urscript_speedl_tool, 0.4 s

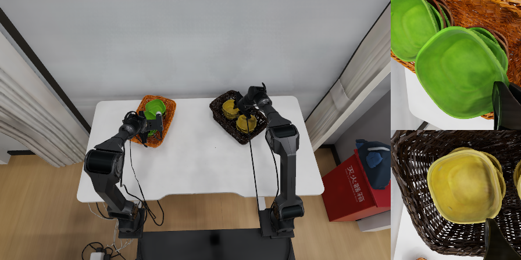R 207 1011 700, -22 94 25, 39 32 -87, 27. L -240 975 572, -4 91 41, 12 41 -90, 5. Camera 1152, -1 87 50, 100 1 0

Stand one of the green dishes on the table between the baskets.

speedl(in_tool([-0.002, 0.002, 0.005, 0.00, 0.00, 0.00]), a=5) # right
rq_move(187) # right
speedl(in_tool([0.233, 0.030, -0.008, -0.01, -0.14, -0.27]), a=5) # left
rq_move(255) # left
